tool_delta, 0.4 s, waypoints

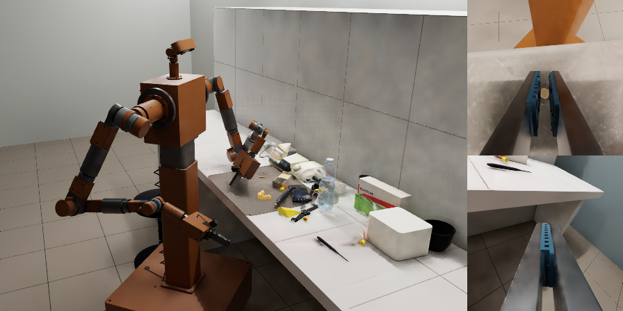R -29 804 1308, 87 37 -33, -24 -29 -93, 0. L -2 819 1846, -53 83 -18, -33 -1 95, 7. Camera 849, 0 34 94, 100 0 0

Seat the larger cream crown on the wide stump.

L521499468501500501494
